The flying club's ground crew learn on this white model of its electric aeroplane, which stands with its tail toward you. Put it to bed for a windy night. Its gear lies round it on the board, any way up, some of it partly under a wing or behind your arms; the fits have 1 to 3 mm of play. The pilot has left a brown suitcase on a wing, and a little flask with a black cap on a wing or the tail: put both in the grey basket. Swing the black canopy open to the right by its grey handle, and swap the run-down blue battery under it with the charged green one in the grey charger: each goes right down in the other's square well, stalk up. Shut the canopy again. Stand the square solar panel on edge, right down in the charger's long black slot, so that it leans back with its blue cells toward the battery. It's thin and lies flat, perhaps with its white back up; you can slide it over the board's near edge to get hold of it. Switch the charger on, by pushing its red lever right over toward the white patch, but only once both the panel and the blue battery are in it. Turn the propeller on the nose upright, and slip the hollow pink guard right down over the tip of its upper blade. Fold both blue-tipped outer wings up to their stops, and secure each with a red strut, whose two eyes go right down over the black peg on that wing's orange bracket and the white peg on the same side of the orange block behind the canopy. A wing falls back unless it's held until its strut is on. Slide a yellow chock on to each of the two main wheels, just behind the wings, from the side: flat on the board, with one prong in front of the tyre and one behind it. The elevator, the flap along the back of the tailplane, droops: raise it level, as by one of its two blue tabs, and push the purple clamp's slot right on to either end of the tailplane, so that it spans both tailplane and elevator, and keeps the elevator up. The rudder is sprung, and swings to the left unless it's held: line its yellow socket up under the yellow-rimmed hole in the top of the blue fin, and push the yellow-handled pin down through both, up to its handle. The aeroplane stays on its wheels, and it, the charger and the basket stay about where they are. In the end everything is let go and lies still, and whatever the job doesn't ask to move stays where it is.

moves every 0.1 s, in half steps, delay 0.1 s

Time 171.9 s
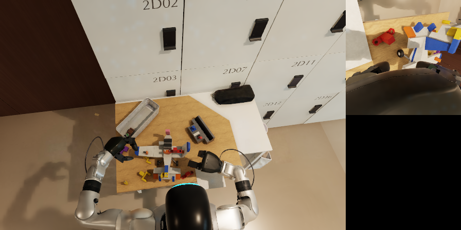C562 R519749318435575507425436487043e570732274 L454732327566574486530491595027e427700266

R510518495527480470500 L443484496491458485500
R511516498526482471500 L447488494490460486500
R511508502520490480500 L462492497494470491500
R511506505518492483500 L466492497495476492500
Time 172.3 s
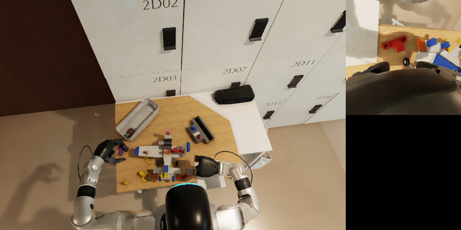C562 R519754314448585508418453467043e572731276 L445731326574567498506496600027e427697261

R510502507517494485500 L469494496494478494500
R510502507517494485500 L467494495494480494500
R509500508517496489500 L469496496495482497500
R511496512512500493500e517480506 L477498499498488499500
